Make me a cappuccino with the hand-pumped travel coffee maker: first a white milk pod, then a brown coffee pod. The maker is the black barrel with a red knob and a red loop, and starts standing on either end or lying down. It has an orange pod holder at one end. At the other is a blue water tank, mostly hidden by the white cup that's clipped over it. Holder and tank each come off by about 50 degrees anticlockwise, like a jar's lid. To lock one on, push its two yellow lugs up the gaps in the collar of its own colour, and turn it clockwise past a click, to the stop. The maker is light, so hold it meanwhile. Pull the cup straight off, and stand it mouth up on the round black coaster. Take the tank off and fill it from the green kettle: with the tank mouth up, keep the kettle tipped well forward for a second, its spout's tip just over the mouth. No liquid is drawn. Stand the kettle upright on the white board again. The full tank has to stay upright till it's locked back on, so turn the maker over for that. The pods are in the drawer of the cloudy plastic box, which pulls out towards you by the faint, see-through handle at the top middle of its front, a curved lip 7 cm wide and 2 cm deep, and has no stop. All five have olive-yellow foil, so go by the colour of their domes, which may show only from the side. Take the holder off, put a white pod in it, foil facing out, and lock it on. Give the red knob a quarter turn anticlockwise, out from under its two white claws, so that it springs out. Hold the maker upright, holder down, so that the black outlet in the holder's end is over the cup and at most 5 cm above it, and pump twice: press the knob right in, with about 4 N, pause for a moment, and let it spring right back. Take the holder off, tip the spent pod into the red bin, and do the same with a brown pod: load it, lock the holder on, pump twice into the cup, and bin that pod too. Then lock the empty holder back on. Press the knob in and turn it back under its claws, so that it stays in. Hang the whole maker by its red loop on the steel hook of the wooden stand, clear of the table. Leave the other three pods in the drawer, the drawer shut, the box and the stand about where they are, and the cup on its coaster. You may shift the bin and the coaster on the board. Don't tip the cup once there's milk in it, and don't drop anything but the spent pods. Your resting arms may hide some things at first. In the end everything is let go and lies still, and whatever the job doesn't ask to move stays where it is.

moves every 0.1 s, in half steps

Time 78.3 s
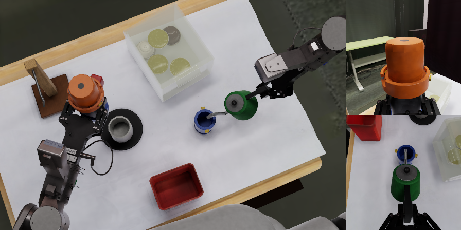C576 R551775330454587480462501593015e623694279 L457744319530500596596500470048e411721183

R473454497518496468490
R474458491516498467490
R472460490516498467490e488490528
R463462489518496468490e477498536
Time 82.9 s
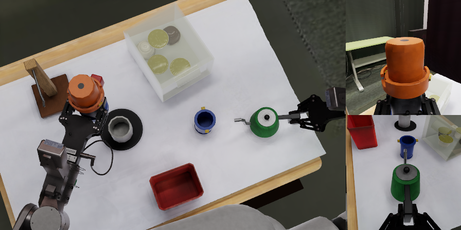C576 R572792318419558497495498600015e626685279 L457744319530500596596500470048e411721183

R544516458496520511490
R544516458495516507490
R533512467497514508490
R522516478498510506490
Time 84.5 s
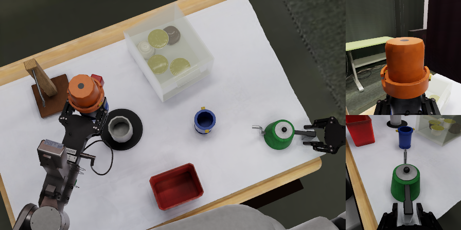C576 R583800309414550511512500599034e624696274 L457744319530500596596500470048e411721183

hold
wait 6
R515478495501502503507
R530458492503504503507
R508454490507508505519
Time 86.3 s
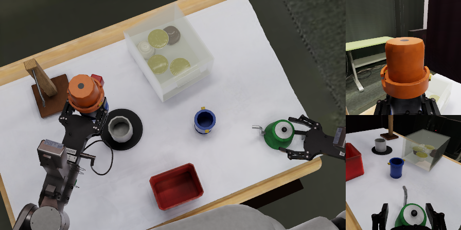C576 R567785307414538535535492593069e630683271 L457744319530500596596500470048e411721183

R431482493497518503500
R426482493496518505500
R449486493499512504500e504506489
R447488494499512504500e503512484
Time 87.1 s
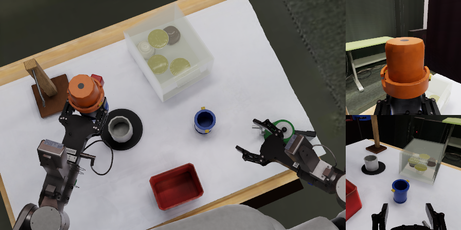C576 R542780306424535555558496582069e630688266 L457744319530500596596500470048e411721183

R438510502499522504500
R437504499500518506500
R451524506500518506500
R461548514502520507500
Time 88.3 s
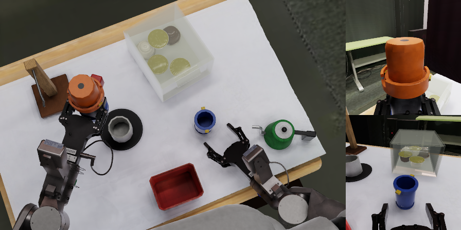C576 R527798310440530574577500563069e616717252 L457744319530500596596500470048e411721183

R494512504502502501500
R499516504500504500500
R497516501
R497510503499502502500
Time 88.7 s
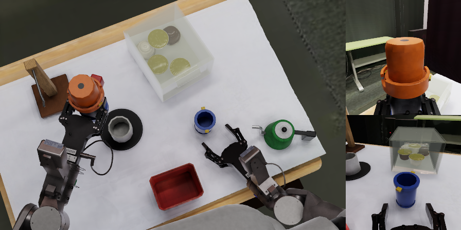C576 R526801310441530575579500562069e614720250 L457744319530500596596500470048e411721183

R499504504
hold
hold
hold
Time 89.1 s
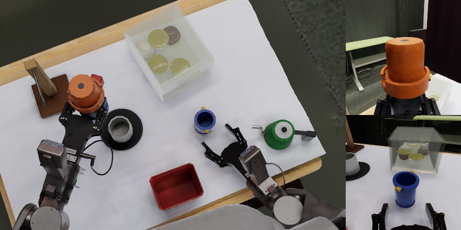C576 R526801311441529575579500562069e613720250 L457744319530500596596500470048e411721183

hold
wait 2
R487506514
R476510527
R474510531
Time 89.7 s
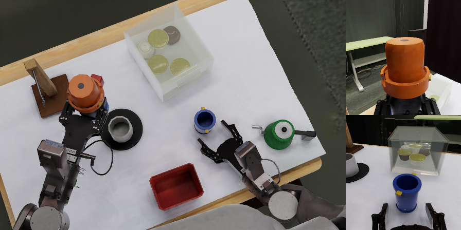C576 R523802314441529575579501562069e611722251 L457744319530500596596500470048e411721183

R480508527
R485506520
R488504517
R491504514
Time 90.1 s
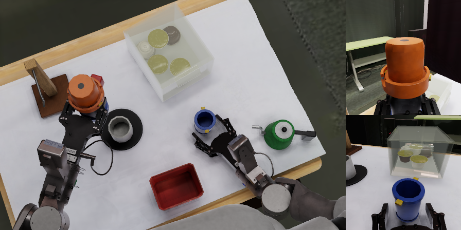C576 R520804318441529575579501562069e608724252 L457744319530500596596500470048e411721183

R492504512
R494504511
R494504511
R494506513
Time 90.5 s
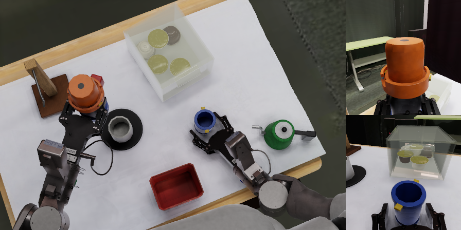C576 R519804320441529575579501562069e607725253 L457744319530500596596500470048e411721183

R495504509
R499500504501502498462
R499500502501502498462
R498500499500500500474
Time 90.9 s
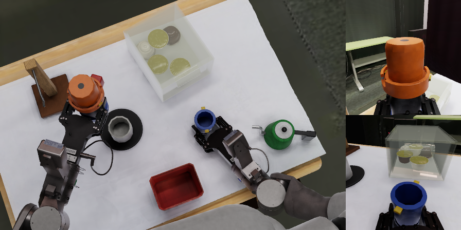C576 R518805320442529576579500561046e606726253 L457744319530500596596500470048e411721183

R500500500500500500486
R500500500500500500486
R500500500500500500486
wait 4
R483476500500494500490 L500522500
R464452500500490500490 L500544500
R463444502501490503490 L500552500
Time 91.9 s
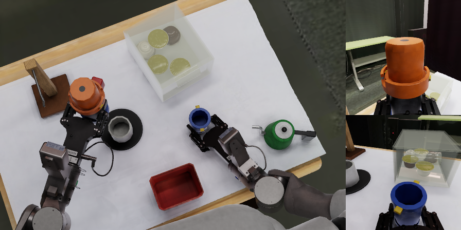C576 R514799320438530573576500565046e608724255 L457749319530500596596500470048e413723183

R453456503501486503490 L500528500
R440468502500480500490 L500508500
R432466502502478501490
R454474503502488501490
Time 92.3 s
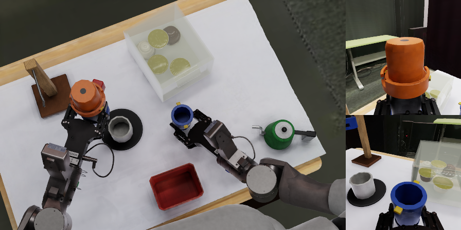C576 R502793320430529565568500574046e608723259 L457751319529500596596500471048e414723184

R453478501502488501490
R437478497500482500490
R428472500502480501490
R453478503502488501490
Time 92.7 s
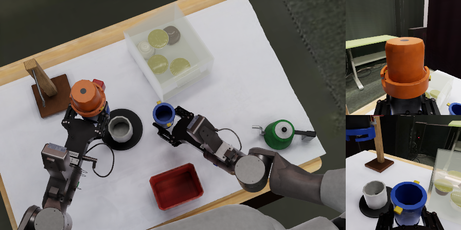C576 R492790320423530557559500580046e605724262 L457751319530500596596500470048e414723184

R451484500501488503490
R436488495500484500490e472516507
R427484498500482500490e464520511
R453486503501490503490
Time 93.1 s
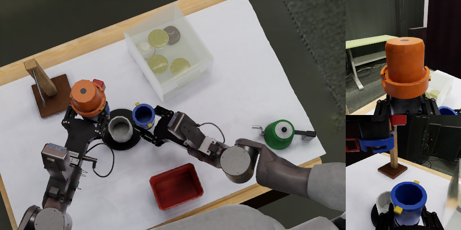C576 R479787319417529547550500587046e599727264 L457751319530500596596500470048e414723184

R454492503502490501490
R438496495500484500490
R425490497502482501490
R451492500502490501490
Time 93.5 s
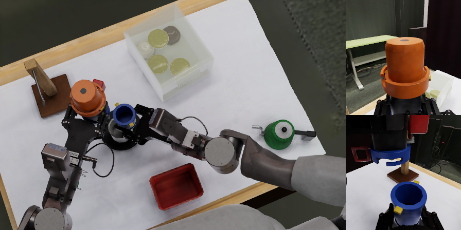C576 R468786318413529539541500591046e593730268 L457751319530500596596500470048e414723184

R456492499500490500490
R451496496501488498490
R449492499502490501490
R459494496500492500490
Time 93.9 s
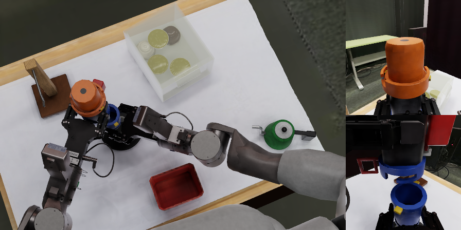C576 R459785317410529533535500594046e587731270 L457751319530500596596500470048e414723184

R469496498500492500490
R481496500
R491492501
R492486497
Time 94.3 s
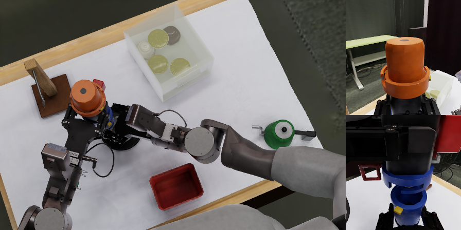C576 R455784317409529530531500595046e584731272 L457751319530500596596500470048e414723184

R492482497
R494484500500498500490
R495486502
R495486502
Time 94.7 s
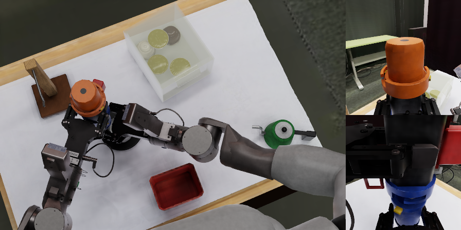C576 R454781317409529529530500595046e584731273 L457751319530500596596500470048e414723184

R496488501
R499492502
R501496503
hold
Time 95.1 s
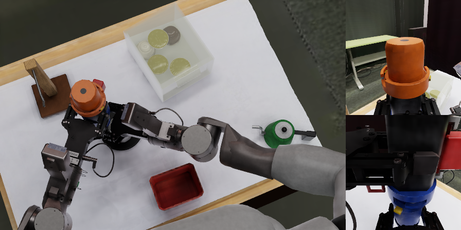C576 R453780316409529529530500595046e585731273 L457751319530500596596500470048e414723184

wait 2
R502494505507498492490
R504492506515498486490
R501484504512498491490
R499488497
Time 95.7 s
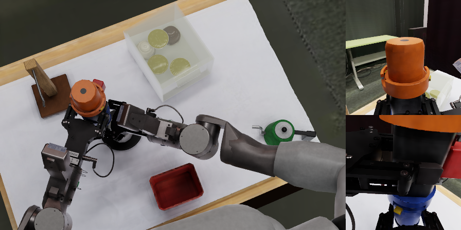C576 R454779318411533530529492595046e586730274 L457751319530500596596500470048e414723184

R502490501
R504494501
R498492499494500506490
R494490494487500514490
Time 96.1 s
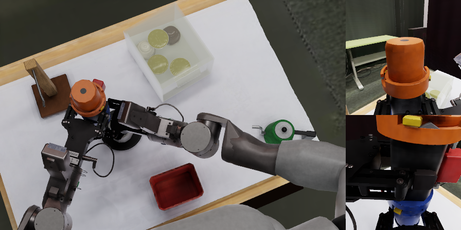C576 R454776317409531529529496596046e586730275 L457751319530500596596500470048e414723184

R497496497492502510490
hold
hold
hold
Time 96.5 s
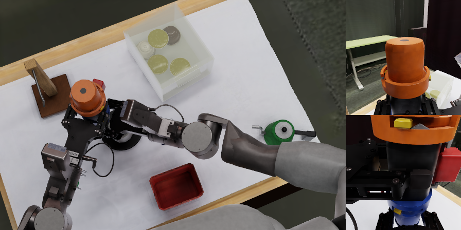C576 R453776317409529529530499595046e586730274 L457751319530500596596500470048e413723184

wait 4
R500496500
R498490499
R499490497
R501494498500482500490 L503500499500518500490
R501498496500464500490 L505500498500534500490
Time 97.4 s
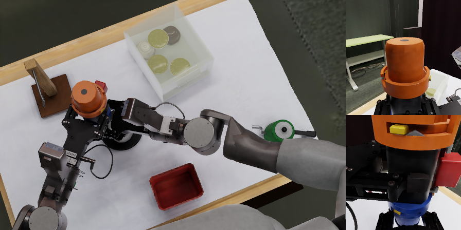C576 R454776316407530520521499598046e586729276 L458752319538500593593499462048e412722185

R497492501502460501490 L501494503504540501490
R497494503502460501490 L499496502502540501490
R497494503502460501490 L499498502501538503490
R496492505502462501490 L499496504501538503490
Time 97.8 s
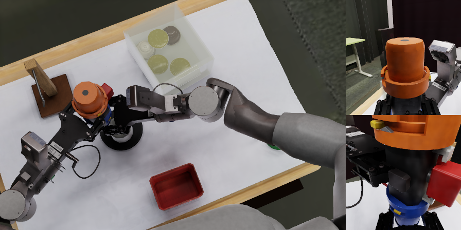C576 R454776315405529492491500600046e583725284 L459751317564500577577499436048e407719191

R495492509502478501490 L496496505501522503490
R494494511 L493496508
R497498501500500500517
R501498498500500500517
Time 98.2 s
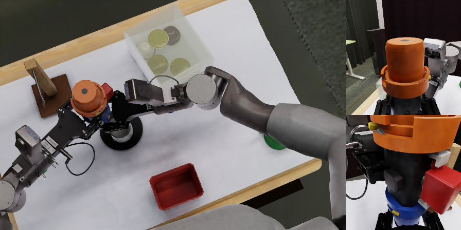C576 R453775316405529487486499599054e580724287 L459751318568500573573500432048e406719195

R500498500500500500513
L497496503
L497496501
L497498501
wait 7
R528492504498500499507 L499498502522498522490
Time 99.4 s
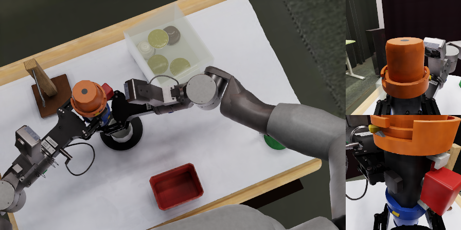C576 R454774316405529486486499599063e582724287 L459751318568500573573505432048e406719195

R556482509497502501507 L499498502542498544490
R568484511497502501505 L500498500546500546490
R554490508489510507490 L500500500554500557490
R543492511481520512489 L499498504560498565490
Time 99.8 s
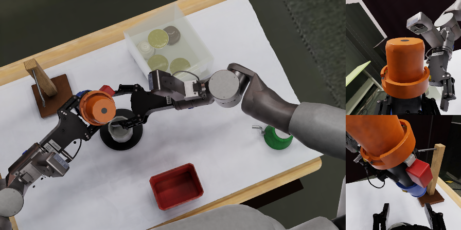C576 R465770319403524491492505600062e590721285 L459752318569501573559558444048e407720196

R525500500487512508493 L499496504539498539490
R521502501486514510486 L497496501537498534490
R512496502488510509487 L498500499531498532490
R521504501485514507492 L497498501536498536490
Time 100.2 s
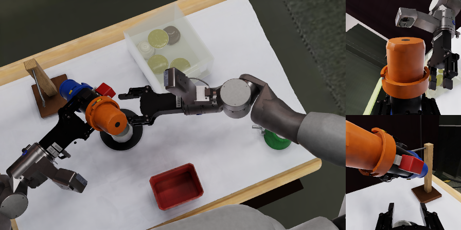C576 R469770320402518498500514599047e594722281 L459751318568501573538585464048e409722195

R513498505489510507500 L497498501531498532490
R520504503486514510488 L497496501538498537490
R513500505488512509488 L499498502533498533490
R519506500485514507492 L499496502542498542490
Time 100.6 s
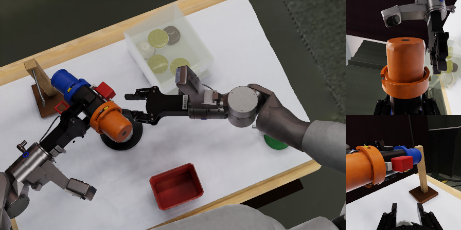C576 R472770322401512506508524597035e596724277 L459752318568501573511599489048e411723196

R526500509478520514489 L499498502562498564490
R533502509475524517491 L499492502571500571490
R533506509475524517494 L499490502571500571490
R532506507475524517500 L500492500571500571490
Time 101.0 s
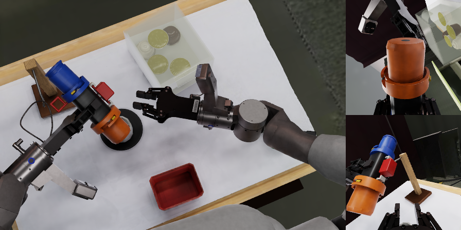C576 R479769325402502521520541589026e599725271 L458752319568501574459583537048e409722196

R530504506473524516500e506516451 L504492499570500573490
R529504508473524516500e504516451 L504492499572500574490
R531504509474526519500 L505490498572502574490
R531506509475526517500 L503492497570502573490
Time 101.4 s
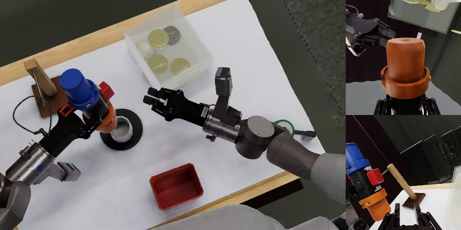C576 R485770328408496539529560575026e600728262 L458752319568501574428521566048e407721198

R529508508473524516500 L516492503543510540490
R529504508475524517500 L533490507515520512490
R531504509475524517500 L540494514509524505490
R531504509475524517500 L537494515507522505490
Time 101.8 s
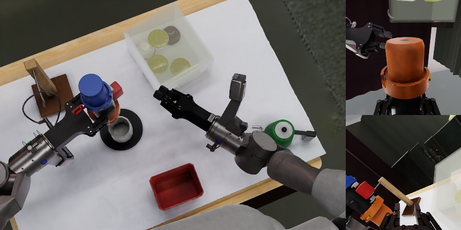C576 R491770331417494556532576556026e600729255 L464751320577500564436502577048e407721204

R530506511475526517500 L522496510506512502490e491488537
R529510508474526519500 L507496505e485484520
R529514508474524519500
R531516509475524517500
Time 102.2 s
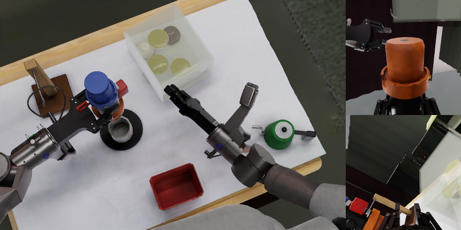C576 R498773334429496571530589535026e599731248 L466751321579500561439501579048e406719208

R532518511475526517500
R530522511475526517500
R531530509475524517500 Le490488505
R533534509475524517500 Le487486506
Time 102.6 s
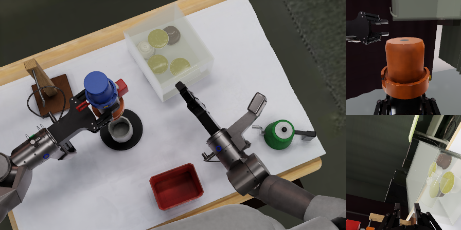C576 R504778336443502582523596513026e596732242 L466751321579499561439501579048e405718209

R529538508476524515500
R523536506479520512500e471510467
R520530505484516509500
R514520503492510506500
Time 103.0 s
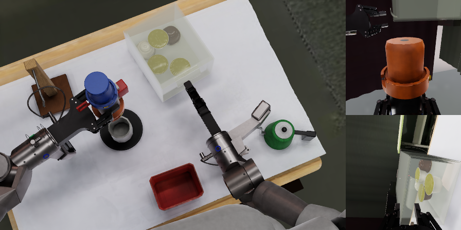C576 R509784338454509588516599498026e591734237 L466751321579499561439500579048e405717209

R510516501492506504500
R511516504492508506500
R510516501492508506500
R508514501492506504500 Le490490505
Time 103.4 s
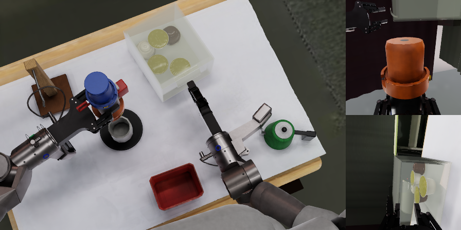C576 R511786339458512590512599492026e589734235 L466751321579499561439501579048e404717209

R508514501492506504500 Le490488505
R508514501494508504500
R508514501494508504500
R506510500495504502500
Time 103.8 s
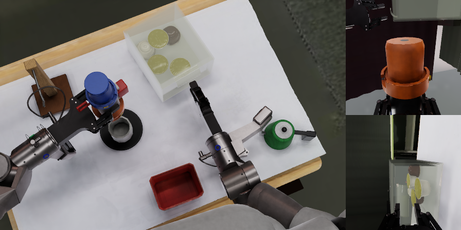C576 R512788339461514591509599488026e588735234 L466751321579499561439500579048e403716210

R504504499
hold
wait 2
R496500505
R492498512
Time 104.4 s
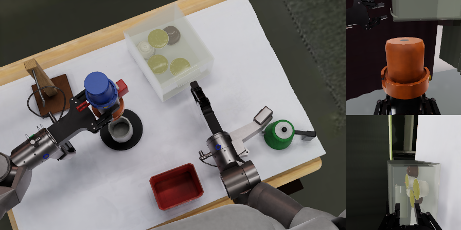C576 R512789340462516591508599486026e588735234 L466751321579499561439500579048e403716210

R490496516
R490496516
R492498512
R490498511
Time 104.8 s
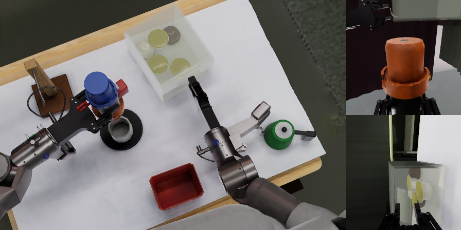C576 R511788343462516591508599487026e587735236 L466751321579499561439500579048e403716210

R490500511
R491498507
R495498502500500500493
R496498501500500500493
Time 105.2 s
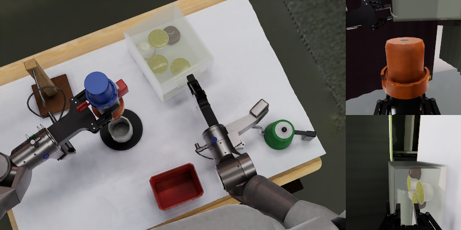C576 R510788344462516591508599486022e586736237 L466751321579499561439500579048e403716210

R496498501500498500485
R496498501502498501488
R496500501500500500491
R497500501500500500491
